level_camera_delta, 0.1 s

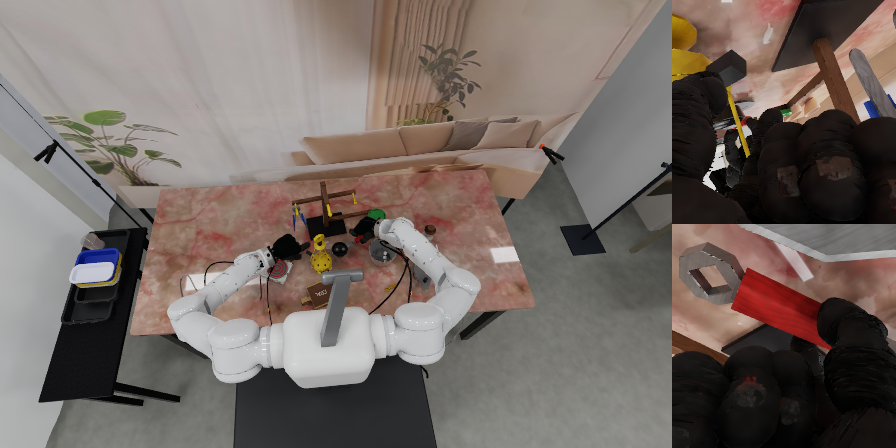R 71 1345 716, -38 88 -27, 52 -4 -85, 15, tips 18 -129 196, 10 -162 195, 8 -122 129, 21 -120 123, 32 -118 111. L -160 1326 656, 59 81 7, 52 -45 73, 35, tips -11 118 190, -11 169 193, -1 122 125, 9 123 120, 18 125 101. Camera 1426, -1 86 51, 100 2 0

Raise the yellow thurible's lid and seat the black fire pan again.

R500500500500500500485i500500500m500500500 L502505500495500495499
